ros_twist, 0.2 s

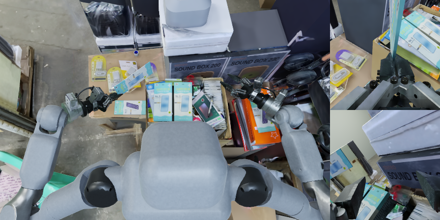R 436 -234 390, 62 78 -10, 70 -60 -39, 72. L 377 222 365, 51 -74 -44, -79 -60 10, 3. Camera -18 29 1316, 32 0 -95, 0 -100 0

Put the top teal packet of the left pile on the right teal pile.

right_twist: {linear: {x: 0.016, y: 0.104, z: 0.010}, angular: {x: 0.38, y: 0.10, z: 0.54}}
right_gripper: {position: 0.063}
left_twist: {linear: {x: 0.016, y: -0.135, z: 0.064}, angular: {x: -0.64, y: 0.26, z: -0.24}}
left_gripper: {position: 0.000}
